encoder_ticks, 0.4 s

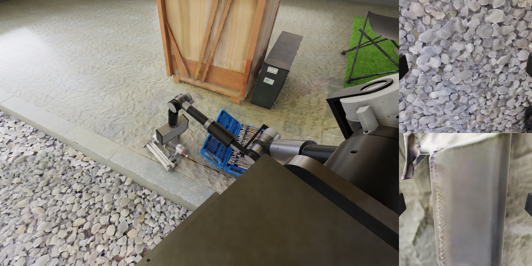R joints 131 -77 -104 -61 18 87 7, 668 -349 31, 21 0 -98, -1 -100 -1, 82. L joints -112 -87 103 -111 -10 132 -17, 531 415 212, -1 0 -100, -1 -100 0, 82. Torso joints 0. Base. Head -42 50. Camera 126 -53 822, 48 -43 -77, -67 -74 0
3535,1166,861,1356,2251,3038,2125,82,779,1056,3223,784,1936,3549,1853,82,0,0,0,2048,1573,2617

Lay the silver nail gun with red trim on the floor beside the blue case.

3535,1165,859,1375,2250,3020,2118,41,779,1056,3223,784,1936,3549,1853,82,0,0,0,2048,1574,2617
